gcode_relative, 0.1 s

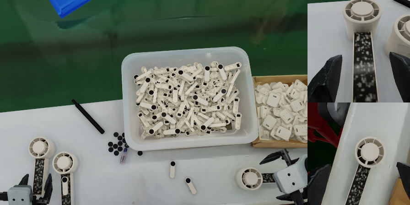R 131 -294 111, -16 53 -83, 96 27 -1, 80. L 194 289 45, 87 -9 -48, -11 -99 0, 54. Camera 149 -11 867, 26 -2 -97, -10 -100 0

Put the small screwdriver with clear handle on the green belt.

T1 G91 G1 X0.0 Y0.0 Z0.0 A0.0 B0.0 C0.0 S81.2
T2 G91 G1 X1.5 Y-0.3 Z4.4 A0.0 B-1.1 C1.0 S54.5
